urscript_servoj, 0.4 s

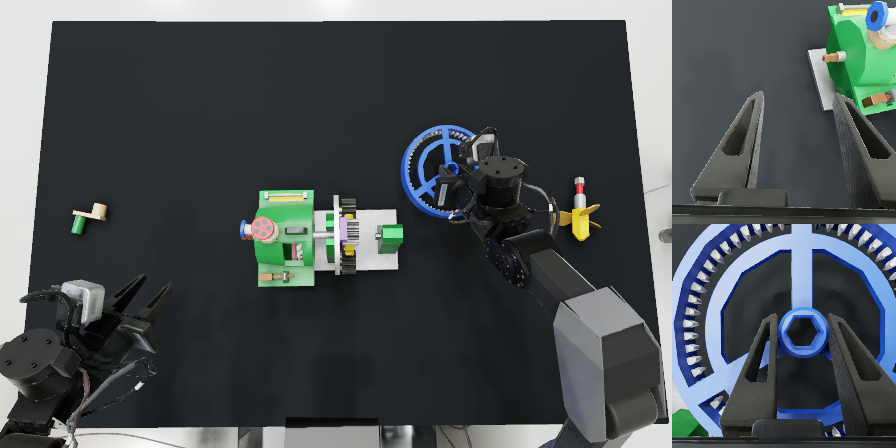R joints 18 105 -87 2 -8 7, 528 -199 93, 68 16 -71, 10 -99 -12, 28. L joints -6 54 -43 0 -15 -4, 323 265 218, 74 -33 -58, -23 -94 24, 40. Camera 325 3 853, 14 0 -99, 0 -100 0
servoj([0.3071, 1.8305, -1.5118, 0.0318, -0.1417, 0.1278]) # right
rq_move(179) # right
servoj([-0.0988, 0.9395, -0.7497, -0.0069, -0.2557, -0.0766]) # left
rq_move(147) # left

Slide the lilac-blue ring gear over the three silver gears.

servoj([0.4024, 1.6979, -1.3999, -0.0391, -0.2171, 0.2795]) # right
rq_move(255) # right
servoj([-0.4012, 1.0367, -0.8552, -0.0214, -0.0793, -0.1849]) # left
